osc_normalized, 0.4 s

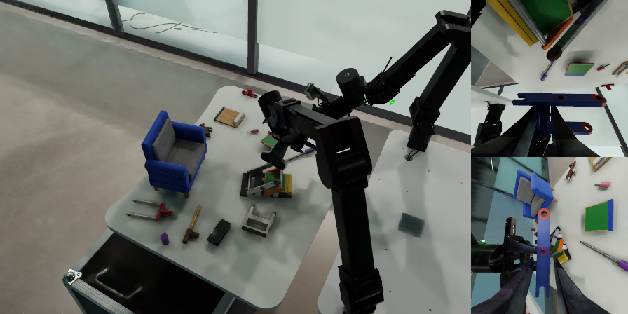R 311 -110 156, 64 62 -46, -5 -56 -83, 33. L 317 -76 134, -5 -54 -84, 98 -17 5, 20. Camera 58 757 1024, 32 -58 -75, -88 -48 0

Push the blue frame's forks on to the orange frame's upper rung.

[-0.113, -0.119, 0.073, -0.024, -0.034, 0.023, 0.29, -0.002, 0.002, -0.003, 0.002, 0.007, -0.001, 1.00]
